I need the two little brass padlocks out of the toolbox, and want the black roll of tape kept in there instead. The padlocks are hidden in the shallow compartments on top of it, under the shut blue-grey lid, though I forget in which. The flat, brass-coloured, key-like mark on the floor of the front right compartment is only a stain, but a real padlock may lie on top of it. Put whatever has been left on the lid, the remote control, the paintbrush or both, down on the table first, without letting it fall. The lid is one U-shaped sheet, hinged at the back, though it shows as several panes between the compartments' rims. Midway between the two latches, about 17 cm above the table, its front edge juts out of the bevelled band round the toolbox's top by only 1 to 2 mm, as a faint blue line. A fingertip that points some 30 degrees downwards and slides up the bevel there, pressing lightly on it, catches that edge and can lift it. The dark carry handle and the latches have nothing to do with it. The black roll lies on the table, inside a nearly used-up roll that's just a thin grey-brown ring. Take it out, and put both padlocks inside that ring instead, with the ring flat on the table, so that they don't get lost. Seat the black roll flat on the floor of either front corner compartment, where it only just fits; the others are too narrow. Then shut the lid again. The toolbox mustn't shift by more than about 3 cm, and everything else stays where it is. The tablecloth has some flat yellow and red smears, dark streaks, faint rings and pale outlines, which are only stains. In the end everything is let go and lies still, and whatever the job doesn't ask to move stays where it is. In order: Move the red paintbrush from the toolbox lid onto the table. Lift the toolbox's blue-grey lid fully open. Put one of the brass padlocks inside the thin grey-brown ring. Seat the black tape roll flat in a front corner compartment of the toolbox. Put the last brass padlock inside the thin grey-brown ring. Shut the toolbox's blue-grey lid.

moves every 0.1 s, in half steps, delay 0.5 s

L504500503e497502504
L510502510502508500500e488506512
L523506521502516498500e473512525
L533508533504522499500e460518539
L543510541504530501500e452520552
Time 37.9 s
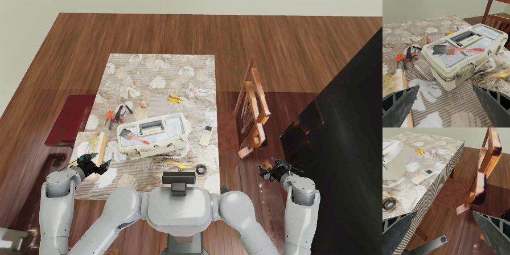C559 R591754354472560575593499536078e581722234 L394752358534558574591499459079e395710237

L553512545504538503500e445520567
L560514550505542505500e442520581
L566516551505546507500e442516593
L570516548504552511500e445510606
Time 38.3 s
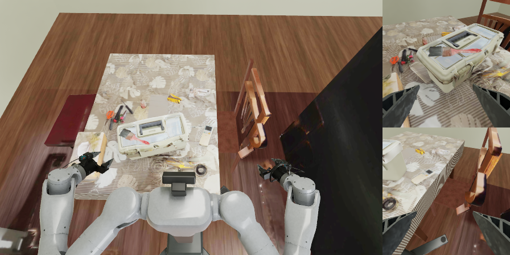C559 R591754354472560575593499536078e581722234 L398754362541557571587499451079e391711242

L569518546501554516500e451500617
L563520542500554522500e460490625
L558520539501556527500e470478627
L546520535500556531500e482468629
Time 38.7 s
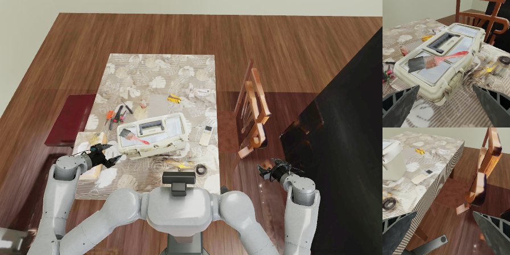C559 R591754354472560575593499536078e581722234 L412758372560558555565505424079e379715261

L533518533499554536500e495458625
L520514532498552540500e506450619
L508510532498548542500e518442611
L489498537499542547500e526432599
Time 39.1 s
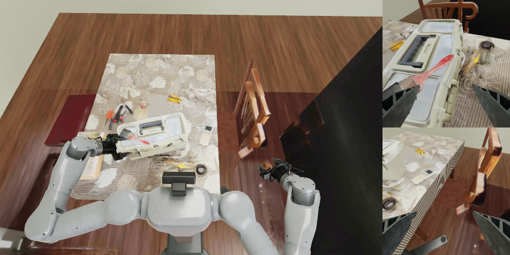C559 R591754354472560575593499536078e581722234 L423762379566567532533512406079e372713281

L479488537501538547500e535432586
L475482536502532545500e537436572
L469476535500526543500e539442560
L469472533501522537500e538448548
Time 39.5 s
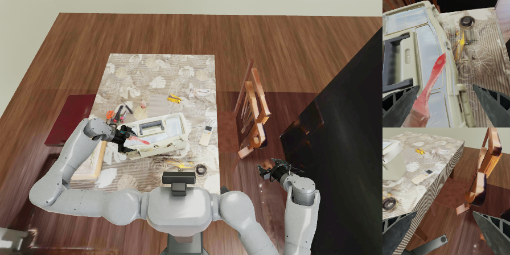C559 R591754354472560575593499536078e581722234 L427766384552585508492514401079e372704305

L474472528500516531500e532458535
L480476521500512522500e526468525
L487484514502508513500e516480513
L493494505501502506500e506492503
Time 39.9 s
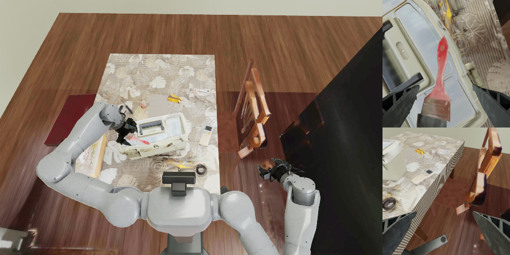C559 R591754354472560575593499536078e581722234 L421763391522598498465506406079e379692320

hold
hold
hold
hold
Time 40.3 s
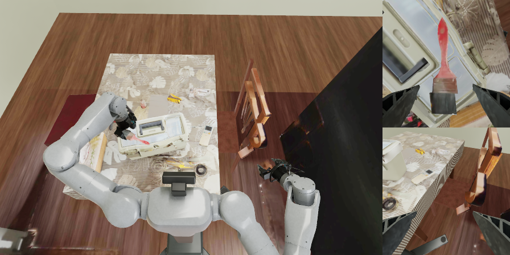C559 R591754354472560575593499536078e581722234 L417759396506600498456500410079e384685326

R500500500500500500460 L500512502
R500500500500500500460 L497524504
R500500500500500500460 L497524504
R500500500500500500460 L498524502e507488503
R500500500500500500467 L498526500e509484504
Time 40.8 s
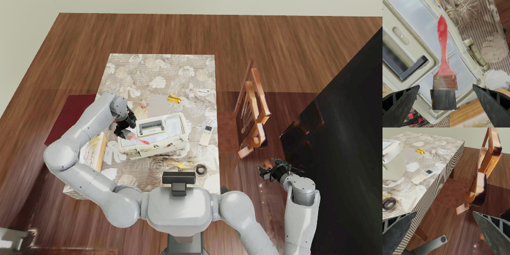C559 R591754354472560575593499536071e581722234 L417759396505600498456500410079e385684327

R500500500500500500485 L496516499
L500516498
L502518500
L500522498
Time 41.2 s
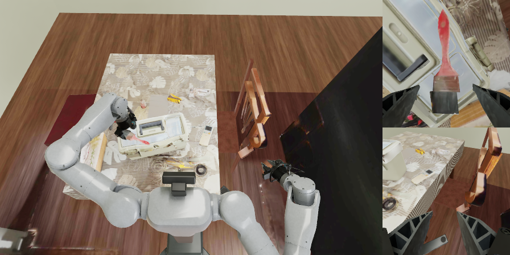C559 R591754354472560575593499536016e581722234 L417763397505600498456500410079e385684328

L500512498500500500460e506490501
L498506498500500500460e504488499
L498498500500502500467
L500500498500502500484
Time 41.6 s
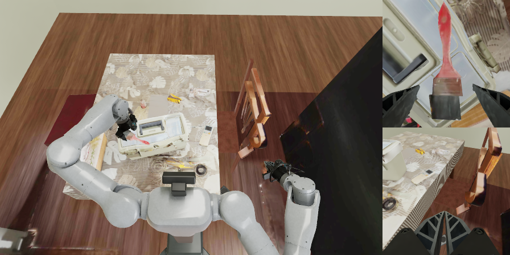C559 R591754354472560575593499536000e581722234 L416767397505600498456500410079e386683329

L500500500500500500485
L500500500500500500485
L500492500
L500486500
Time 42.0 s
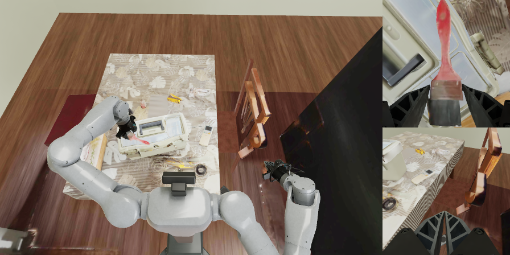C559 R591754354472560575593499536000e581722234 L416768397505600498456500410047e387682329

L500486500
L502486502
L502486502e509480498
L500488502e511478498
L496490501
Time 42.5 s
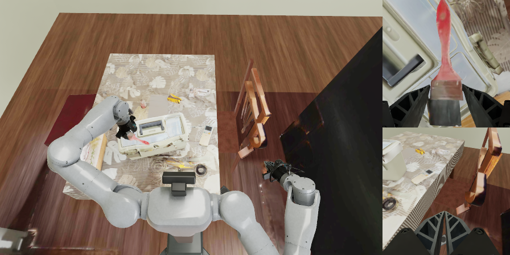C559 R591754354472560575593499536000e581722234 L416767396505600497456500410047e387682329

L500492500
L500492500
L500492500
L500492500e509482498
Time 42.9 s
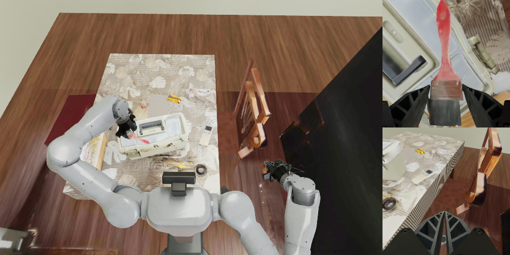C559 R591754354472560575593499536000e581722234 L416765396505600498456500410047e388680328

L500492502e511480498
L498492502
L500492502
L500492500
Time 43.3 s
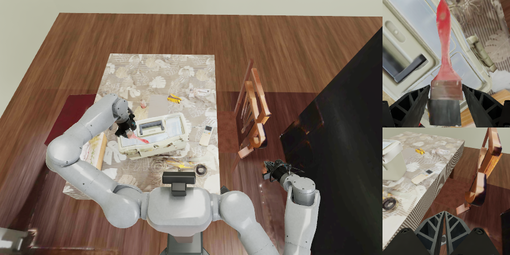C559 R591754354472560575593499536000e581722234 L416763396505600498456500410047e388678328

L500492500
L500492500e511482498
L500492500e513480498
L496492501
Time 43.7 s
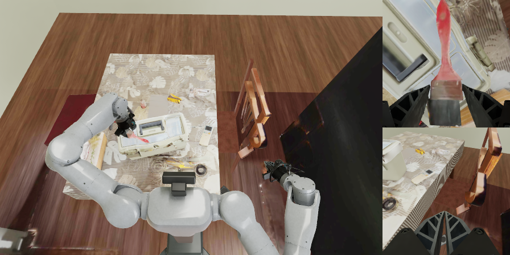C559 R591754354472560575593499536000e581722234 L416762396505600498456500410047e390676328

L498496502
hold
hold
hold
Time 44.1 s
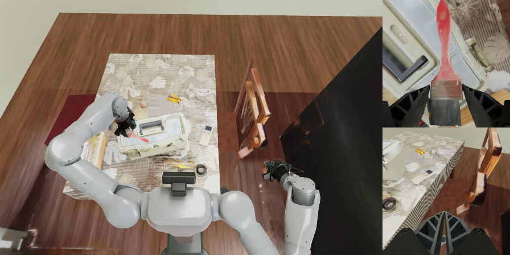C559 R591754354472560575593499536000e581722234 L416761396505600497456500410047e390674328

L499496496e501494496
L495488485500498502490e503482486
L489480471499494506490e507468473
L480472457500488508490e510454459
L470466443501484506490e511446441
L462464432501480506490e512444427
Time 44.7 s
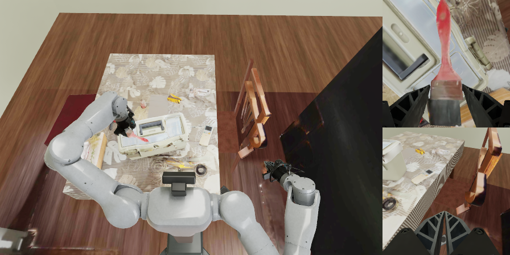C559 R591754354472560575593499536000e581722234 L416759396505600497457500410047e391671326

L456464422501474506490e514446417
L459468417502470502490e515452411
L463472418502468498490e513462407
L470478421503468494490e513474411
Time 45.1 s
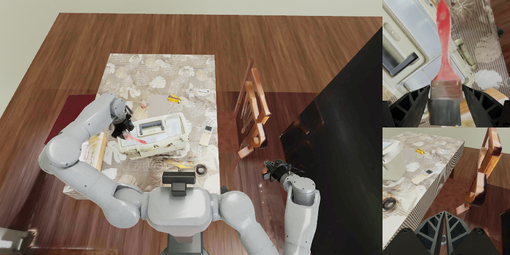C559 R591754354472560575593499536000e581722234 L411754386501600497466498406047e393663316

L480486433503472494490e511484423
L487492449503478494490e509492441
L496496469503486496490e505496462
L498498487e503498484
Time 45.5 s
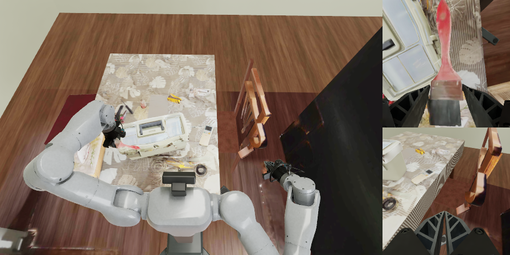C559 R591754354472560575593499536000e581722234 L404749371501600498484498401047e396655302

hold
hold
hold
hold
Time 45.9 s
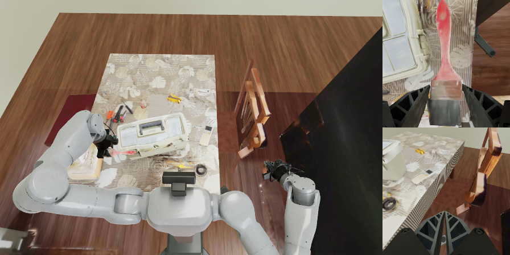C559 R591754354472560575593499536000e581722234 L402747360505600500501500400047e397652290

L496518501500498498490e491508506
L481562505500492498490e466528520
L470622498498488498490e438556535
L471674482495484495490e422584544
L481704462495484495490e419606542
L497708440494488497490e427616531
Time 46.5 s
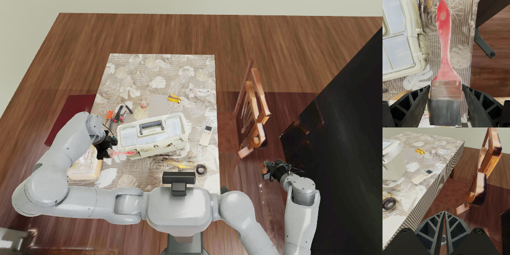C559 R591754354472560575593499536000e581722234 L400749361505600502502502400047e394656291

L516690428494492497490e441614519
L527648432494494497490e459596511
L524590450494496497490e477562504
L513538476e492526500
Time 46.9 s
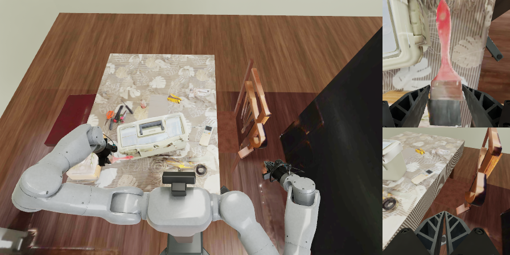C559 R591754354472560575593499536000e581722234 L393779360504600503512503401047e384668295

L503510493
hold
hold
hold
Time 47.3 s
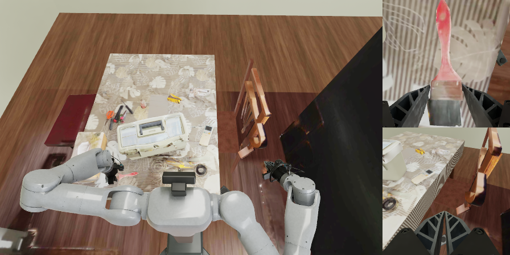C559 R591754354472560575593499536000e581722234 L396809348505600501517500401047e374686299

L500506500
L500512500502502498490
L500516498
L501516496
L502510498498500500532
L500504500500500500532
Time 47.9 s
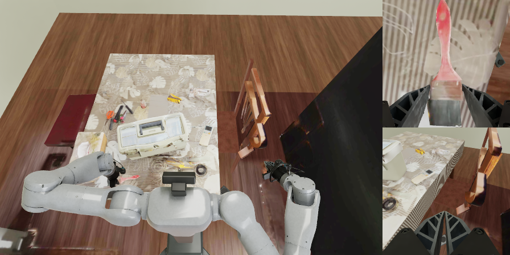C559 R591754354472560575593499536000e581722234 L396810347505600501516500401047e374688299

L500502500500500500522
L500500498
L500454498
L500410498
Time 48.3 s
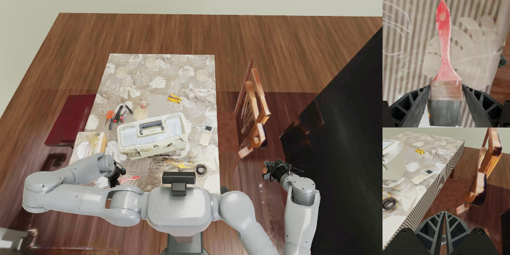C559 R591754354472560575593499536000e581722234 L396813347505600501516501401065e373690299

L495390507
L498390510
L506392520502498498500
L515396527505494495500
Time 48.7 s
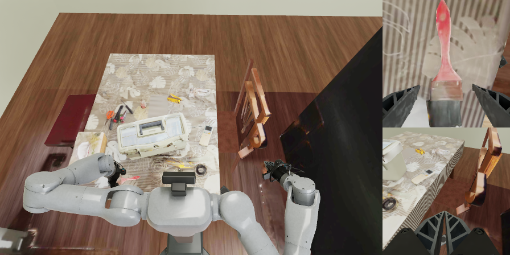C559 R591754354472560575593499536000e581722234 L397810346507600500516499401078e375686298

L523398539506494491500
L528400544504494491500
L527402550506492491500
L528404548506492491500
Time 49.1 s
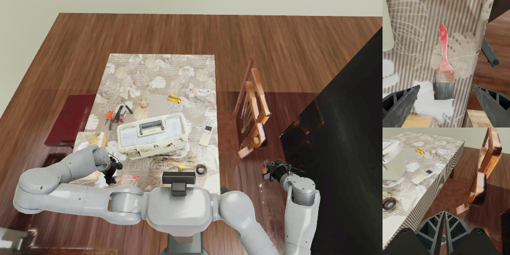C559 R591754354472560575593499536000e581722234 L398788348507600500517499401078e381670294

L515442529505496495500
L502482513
hold
hold
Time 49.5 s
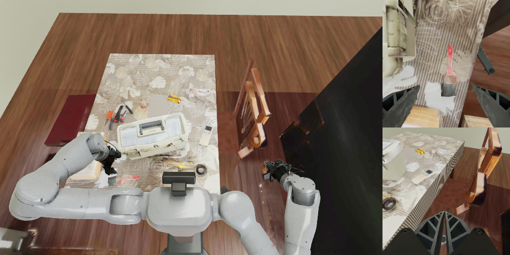C559 R591754354472560575593499536000e581722234 L404768355515599502523499403078e386664289

hold
R499500504e502500502
R497498514502498498500e511496508
R493494527503496494500e522492514
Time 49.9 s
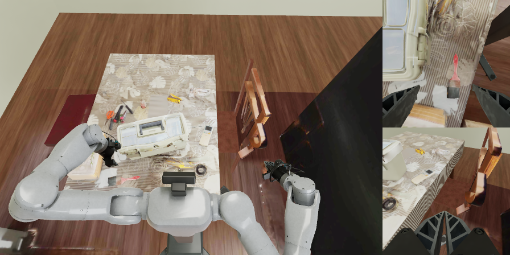C559 R591754354472560575593499536000e582722234 L406761359517598505525500403078e387663287

R488494541503492493500e534488525
R477492555507490493500e542486534
R471490566510488492500e551482544
R462490574508486491500e557478555
R450490584510486492500e561478566
R436490590512484492500e560476579
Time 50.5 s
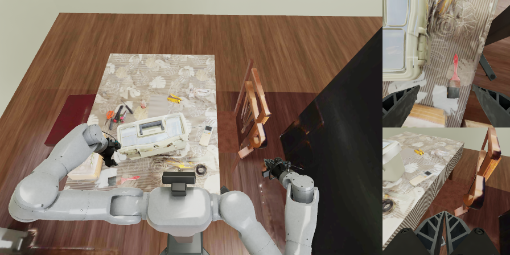C559 R590753359472559576592495538000e585721237 L406761359517598505525500403078e387663287

R419492593511482494500e560476591
R405492594513482496500e556476602
R389494591513482498500e550476611
R376500585510482502500e540478622
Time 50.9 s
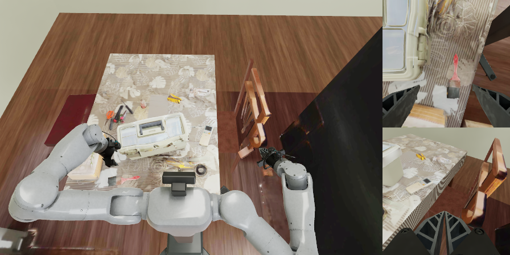C559 R582750377470554579588485544000e597716250 L406761359517598505525500403078e387663287

R364504576509484504500e530482630
R353510566509484506500e519486636
R341514554507484507500e506492642
R336522540502486509500e491498643
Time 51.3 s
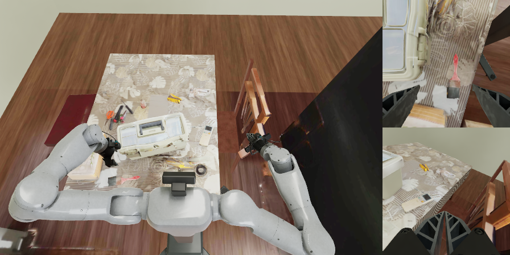C559 R567747394464547581584478550000e606712267 L406761359517598505525500403078e387663287

R331526523502488511500e477502642
R331526509500490510500e462504639
R332530495496490511500e448508633
R337538479494490511500e437514627
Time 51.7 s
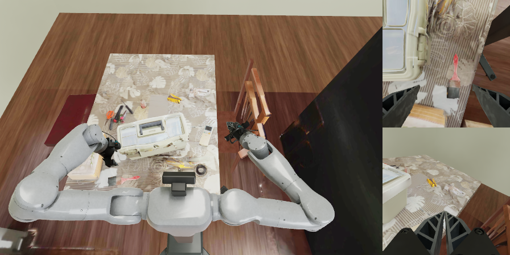C559 R540747410456538581581477554000e610710293 L406761359517598505525500403078e387663287

R346544465492492509500e427518617
R354546452491494506500e419520605
R364546442489494506500e413522594
R374544434487496506500e409524581
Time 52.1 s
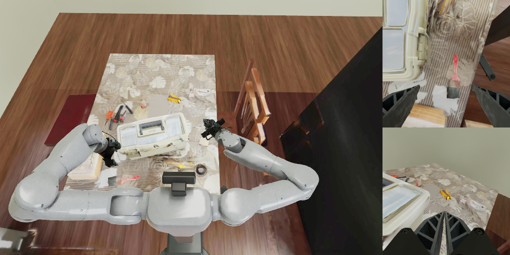C559 R508752414450534580580484557000e603710320 L406761359517598505525500403078e387663287

R389542428487498502500e408524568
R400540424488496500500e410522556
R412538424488496500500e414520545
R428534429490498500500e422520536
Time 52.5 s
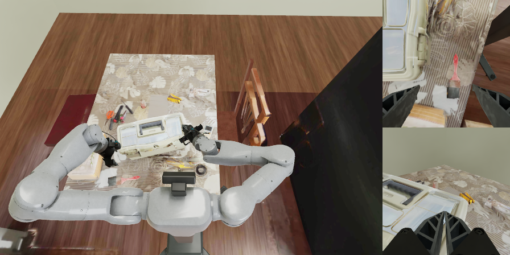C559 R478761405447536577581493559000e586714343 L406761359517598505525500403078e387663287

R439528434492498499500e430518527
R452524440492498499500e439514519
R463528446491496496500e453512513
R500500500500500500500
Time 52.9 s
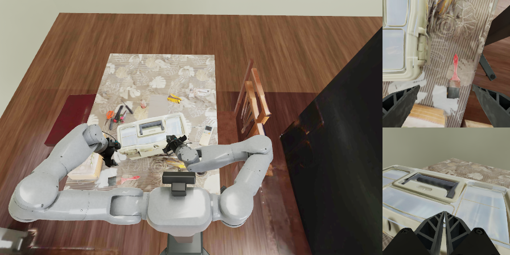C559 R462768393447541574581498559000e572718353 L406761359517598505525500403078e387663287

R500500500500500500500
R520490524502508498500
R501496504
R501496504
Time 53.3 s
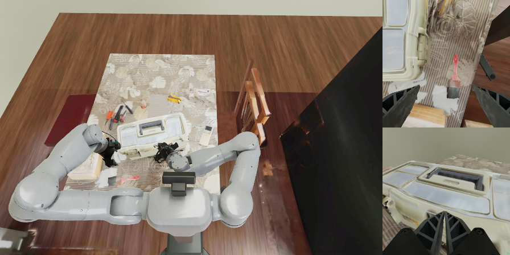C559 R455769386449543574582499557000e562720357 L406761359517598505525500403078e387663287

hold
hold
R497498495
R492498488498500500500
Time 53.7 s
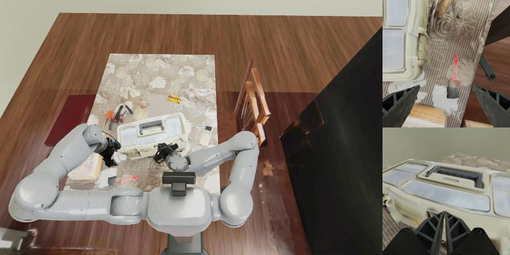C559 R455769386449544574582499558000e561719358 L406761359517598505525500403078e387663287

R489498482496498499500
R489500482
R490502486
R490504486498498500500
R490504488
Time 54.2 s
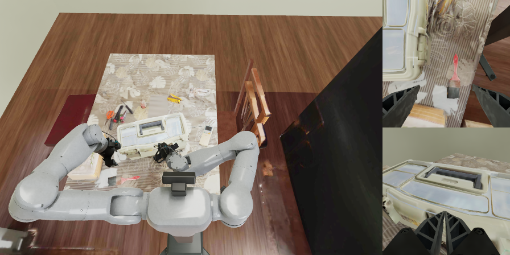C559 R455769386449544574582499557000e561719358 L406761359517598505525500403078e387663287

R492502488496498499500
R494502489
R494502491
R495502493
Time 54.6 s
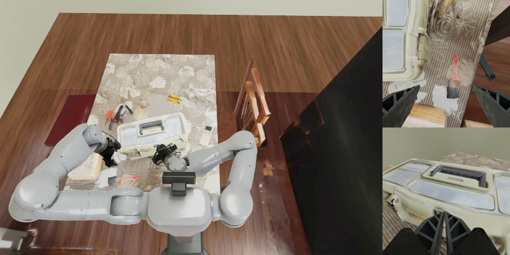C559 R453769383449545573581499558000e559719358 L406761359517598505525500403078e387663287

R495504495
R496506497
R496508497
R496510497
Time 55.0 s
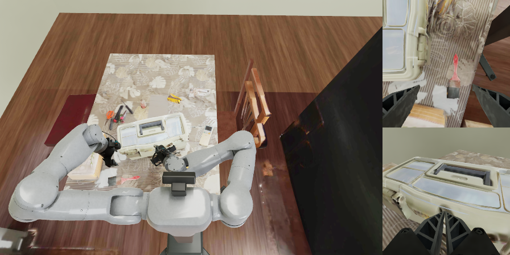C559 R452769381448547572581500559000e558720358 L406761359517598505525500403078e387663287

R496510497
R496508497
R496508497
R496508497
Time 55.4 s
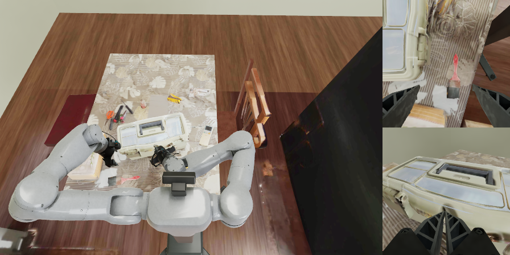C559 R451770381448546572581500559000e557720359 L406761359517598505525500403078e387663287

R498510498
R498508498
R498506498
R498504500
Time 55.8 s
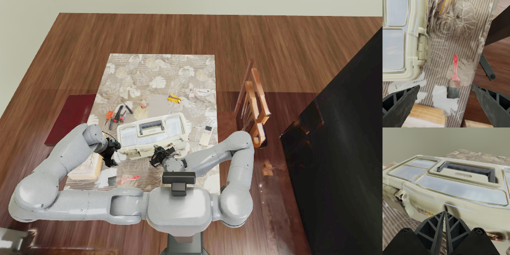C559 R450771380448546572581500559000e556721359 L406761359517598505525500403078e387663287

hold
hold
hold
hold
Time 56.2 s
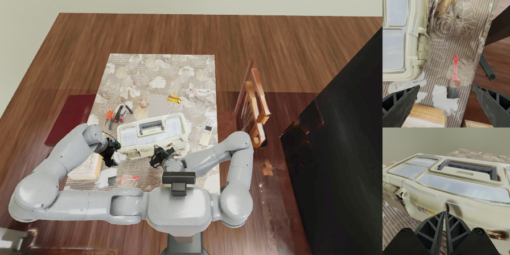C559 R450772380448547572581500559000e555722359 L406761359517598505525500403078e387663287

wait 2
R498502500
R498504502500498500500
R497506504
R501506506
R501504506
R499502506
R499502508
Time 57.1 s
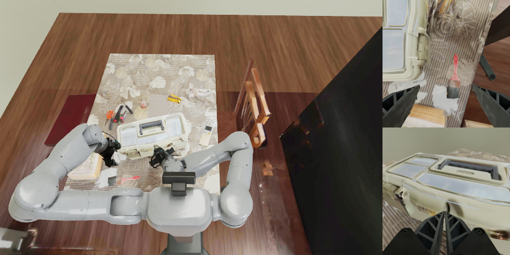C559 R449773380447547571580500560000e555722359 L406761359517598505525500403078e387663287

R499500506
R499500506
R499500506
R499500508
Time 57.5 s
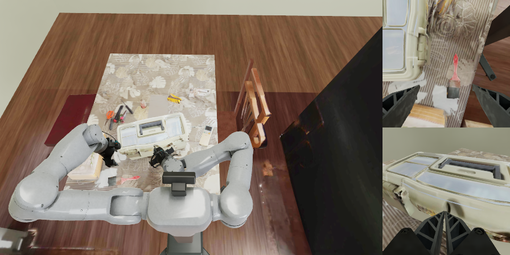C559 R449774381447547571580500559000e555722359 L406761359517598505525500403078e387663287

R500500500
R500500500
hold
hold
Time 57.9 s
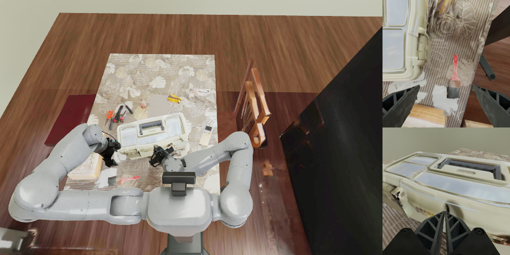C559 R449774382447547571580500560000e555722359 L406761359517598505525500403078e387663287

R499494504
R499490508
R498486510
R498484512
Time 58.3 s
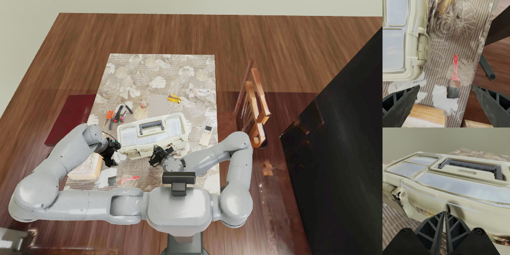C559 R448774382447547571580500560000e555722359 L406761359517598505525500403078e387663287

R500484512
R500484512
R500480512
R499476514
